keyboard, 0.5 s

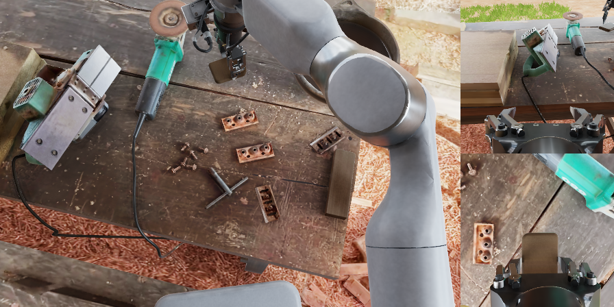R -3 809 548, -2 100 6, -38 -6 92, 60. L -474 731 113, 20 59 78, 97 2 -26, 88. Camera 885, 0 93 37, 100 0 0

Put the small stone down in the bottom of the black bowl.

R> d89 r62 w6 i2 x15
